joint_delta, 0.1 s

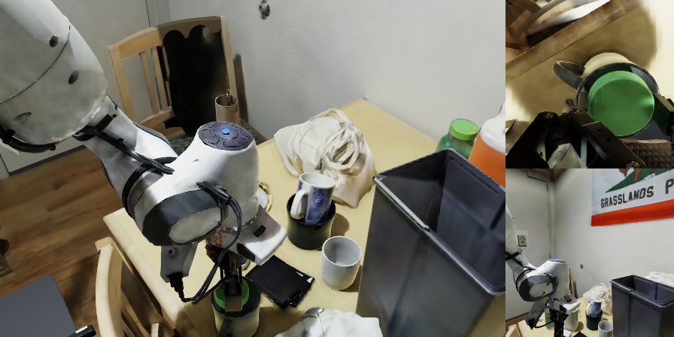R joints -6 7 3 -147 -1 154 26, 448 -20 104, 0 1 -100, 50 87 1, 60. Camera 208 -417 782, 44 62 -65, 81 -58 0

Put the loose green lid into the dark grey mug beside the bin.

R503515497509483507515514
